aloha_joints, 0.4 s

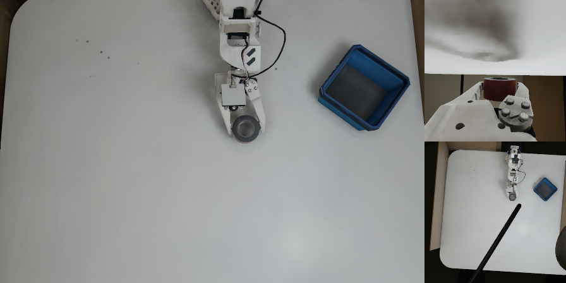R joints 2 9 75 -59 92, 236 0 38, 90 -3 -43, 3 100 -2, 43. Camera 363 -49 590, -19 0 -98, 4 100 -1
[0.030, 0.151, 1.312, -1.038, 1.610, 0.38]

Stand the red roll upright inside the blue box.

[-0.158, -0.480, 1.130, 0.017, 1.617, 0.24]
